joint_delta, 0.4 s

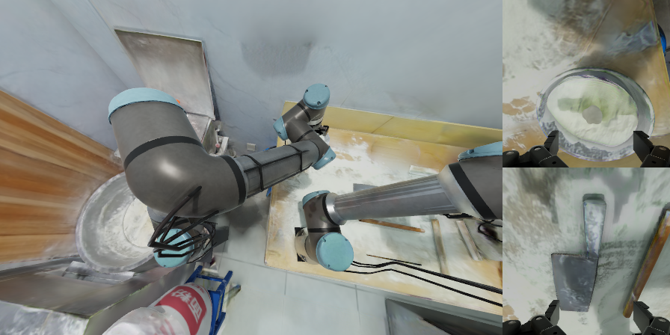R joints 4 -62 82 -76 -84 -171, 196 -758 119, 7 58 -82, -99 12 1, 87. L joints 33 -63 90 -142 -87 -26, 524 -278 167, 27 -32 -91, 52 84 -14, 87. Camera 70 14 754, 39 1 -92, 2 -100 0

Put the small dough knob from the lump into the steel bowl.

R500500500500500500501 L498476504520501498501
